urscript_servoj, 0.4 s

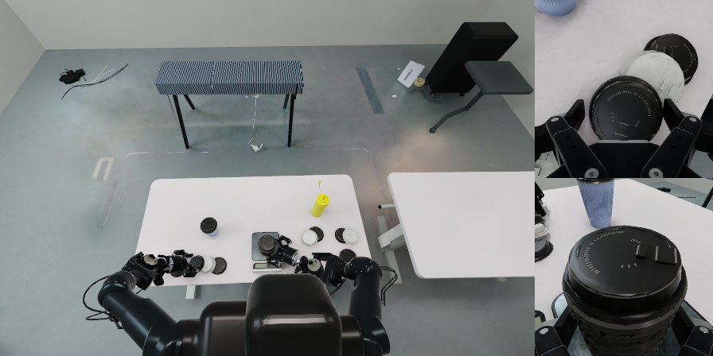R joints 47 -15 -19 70 64 26 9, 346 -10 66, 45 78 -43, 86 -50 0, 84. L joints -44 45 20 -54 -76 -14 39, 284 337 24, 20 -55 -81, -77 -60 22, 86. Camera 56 4 1252, 49 -1 -87, -2 -100 1
servoj([0.8227, -0.2590, -0.3296, 1.2197, 1.1096, 0.4499, 0.1519]) # right
rq_move(11) # right
servoj([-0.7748, 0.7798, 0.3486, -0.9500, -1.3301, -0.2502, 0.6737]) # left
rq_move(4) # left

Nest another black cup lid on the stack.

rq_move(27) # right
servoj([-0.7784, 0.7844, 0.3511, -0.9642, -1.3249, -0.2418, 0.6590]) # left
rq_move(52) # left
